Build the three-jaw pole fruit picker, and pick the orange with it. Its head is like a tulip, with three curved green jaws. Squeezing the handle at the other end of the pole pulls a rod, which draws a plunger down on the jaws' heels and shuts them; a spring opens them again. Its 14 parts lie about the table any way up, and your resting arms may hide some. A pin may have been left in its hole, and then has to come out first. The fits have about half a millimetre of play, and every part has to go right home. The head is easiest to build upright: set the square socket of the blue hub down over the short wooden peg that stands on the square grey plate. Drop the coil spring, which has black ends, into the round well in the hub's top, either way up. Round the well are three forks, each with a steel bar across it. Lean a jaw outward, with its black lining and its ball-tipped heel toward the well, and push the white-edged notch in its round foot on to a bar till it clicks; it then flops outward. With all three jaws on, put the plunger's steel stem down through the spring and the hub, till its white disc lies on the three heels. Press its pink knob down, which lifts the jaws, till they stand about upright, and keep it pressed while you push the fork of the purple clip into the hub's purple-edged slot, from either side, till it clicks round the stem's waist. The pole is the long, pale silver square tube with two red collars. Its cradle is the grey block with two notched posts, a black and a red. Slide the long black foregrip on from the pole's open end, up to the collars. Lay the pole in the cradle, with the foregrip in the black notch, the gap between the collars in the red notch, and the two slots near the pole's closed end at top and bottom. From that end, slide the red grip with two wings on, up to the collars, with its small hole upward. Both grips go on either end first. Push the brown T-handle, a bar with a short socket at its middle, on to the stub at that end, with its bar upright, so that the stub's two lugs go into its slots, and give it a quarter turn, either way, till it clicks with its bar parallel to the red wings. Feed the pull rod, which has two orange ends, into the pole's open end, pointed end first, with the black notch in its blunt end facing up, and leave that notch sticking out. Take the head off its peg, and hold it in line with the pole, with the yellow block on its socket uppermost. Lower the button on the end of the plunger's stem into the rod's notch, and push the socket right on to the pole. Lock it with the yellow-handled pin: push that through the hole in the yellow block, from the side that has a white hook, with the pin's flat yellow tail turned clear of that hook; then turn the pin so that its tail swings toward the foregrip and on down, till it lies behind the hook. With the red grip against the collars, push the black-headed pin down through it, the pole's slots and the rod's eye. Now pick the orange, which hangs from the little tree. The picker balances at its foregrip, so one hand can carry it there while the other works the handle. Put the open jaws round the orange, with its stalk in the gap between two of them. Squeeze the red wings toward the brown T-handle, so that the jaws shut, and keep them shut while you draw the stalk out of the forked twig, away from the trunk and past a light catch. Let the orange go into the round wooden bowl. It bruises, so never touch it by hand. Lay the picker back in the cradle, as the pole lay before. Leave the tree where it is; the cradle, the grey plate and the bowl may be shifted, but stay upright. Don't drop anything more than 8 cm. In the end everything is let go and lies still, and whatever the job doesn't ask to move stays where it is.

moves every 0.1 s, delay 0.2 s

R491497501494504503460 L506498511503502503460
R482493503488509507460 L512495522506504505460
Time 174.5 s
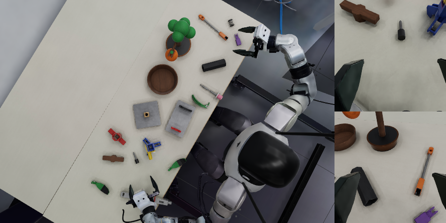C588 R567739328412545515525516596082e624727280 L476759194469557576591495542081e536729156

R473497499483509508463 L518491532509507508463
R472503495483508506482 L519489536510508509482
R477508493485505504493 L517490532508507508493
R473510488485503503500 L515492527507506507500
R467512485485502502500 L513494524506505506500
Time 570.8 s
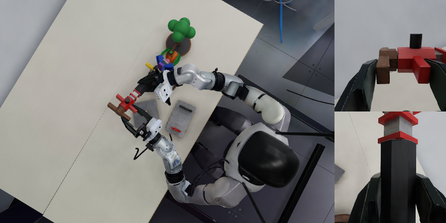C588 R477726282411540479458440568032e560728284 L469712263432479570560538570049e514736187

R495497492 L495497490
R496497492 L496497491
R496498493 L496497491
R496498493 L496498491
R496498493 L496498491
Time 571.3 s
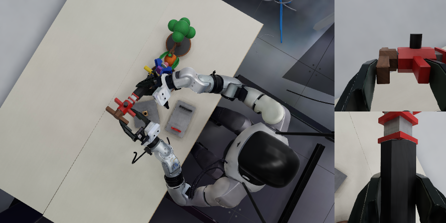C588 R476726278411540479458440568032e558728283 L468712260432479570560538570049e515735184

R496498494 L496498492
R497498494 L496498493
R498499496 L497499495
R498500498 L498500496
L498499497
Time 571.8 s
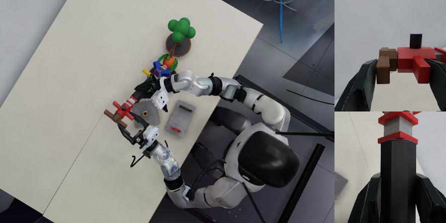C588 R475725276410539479458440568032e557728282 L467711257432478570560538571049e515735182

L498499497
L499500498
L499500498
hold
hold
hold
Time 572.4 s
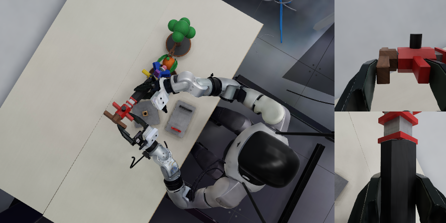C588 R475725275410539479458439568032e557728281 L466711257432478570560538571049e516735181

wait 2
R500501494501499505490 L503500492502498505490
R501501487502498510490 L506500484503497510490
R501503480503496515490 L511501477504496515490
R501501478504496517490 L512500474505495517490
R501500484503497512490 L509498482504497513490
R501501487502498510490 L508500485503497512490
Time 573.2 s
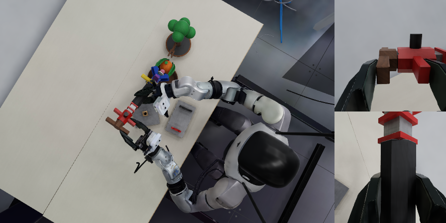C588 R475727270407530477462433564032e559732279 L468713251432469566554541574049e520737177

R502504489502498509490 L508503486503497510490
R502509488501497509490 L508507486502497509490
R502508491501498507490 L507507489502498508490
R501508493501499505490 L505506491501498506490
R502508494501499504490 L504506493501498505490
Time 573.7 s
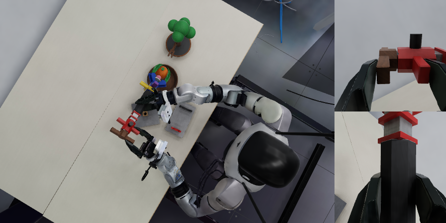C588 R475729264405516474471425560032e562736277 L472715244435456562543545578049e525739173

R502508495 L504506494501498504490
R502509495500499502490 L504507494501499504490
R502510495500499502490 L504508494501499503490
R501509496 L503507495500499502490
R501507498 L502505497
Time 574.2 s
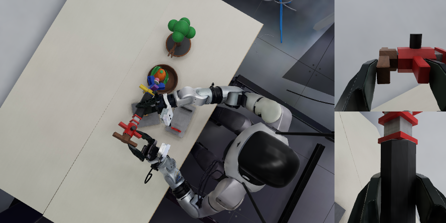C588 R475730261404510473476422557032e563738276 L473717241438449560538547580049e527739172

R501506500 L501503499
R501505501 L501502500
R501505501 L501502500
R501505501 L501502500
R501504501
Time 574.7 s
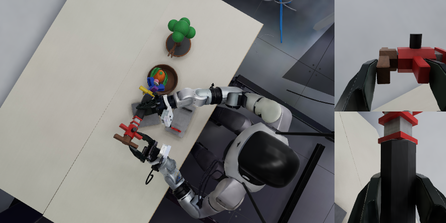C588 R475731260404508472477421557032e564738276 L473718240438448559537547580049e528740171

R501502501
hold
hold
hold
hold
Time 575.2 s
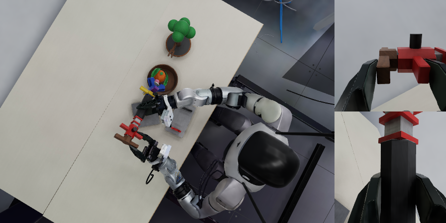C588 R475732260404509472476422557032e564739276 L474718240438449560537547580049e528740171

L500499500501500501514
hold
L499500500501500500496
L499500500500500500488
L499499500501499500493
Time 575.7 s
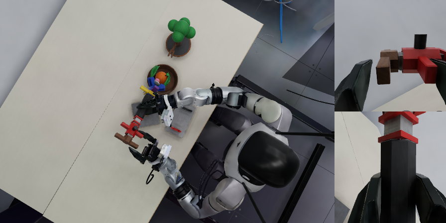C588 R475732261404510472476422557032e564739276 L474718240438449560537548580059e528740171

hold
hold
hold
L500500500
L500501501
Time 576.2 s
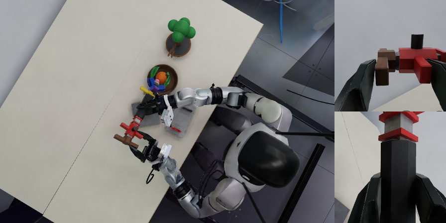C588 R475732261404509472476422557032e564739276 L474718240438448559537547580053e528740172

L500501501500500500504
L501501502
L501502502499500500506
L502502503
L501502503499501499514
L502502503499501499512
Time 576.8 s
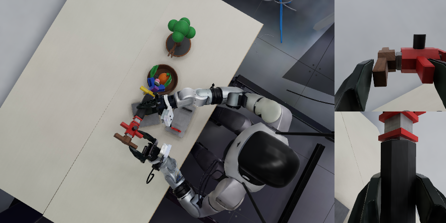C588 R475732261404509473476422557031e564739276 L474718240438448558536547581059e528740172

L502502503499502500506
R500499498 L502503503
L502503503
L501503502
L501502502
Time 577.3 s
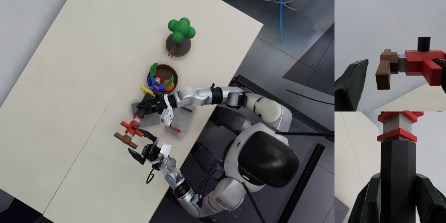C588 R475733261404510473476422558031e564739276 L474718240438447558536547581071e528740172

L501502501
R500495499 L504501497500500499505
R500491499 L508500492500500499505
R500488499 L511497490
R499485500 L509494490
